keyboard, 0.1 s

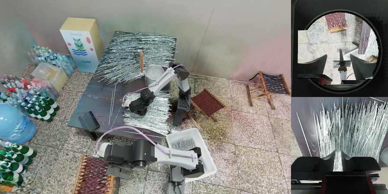R -34 1040 574, -37 92 13, 13 -9 99, 22. L -98 788 176, -47 87 12, 22 -2 98, 87. Camera 1594, 0 82 57, 100 0 0

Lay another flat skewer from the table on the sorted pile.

R> d7 s24 l2
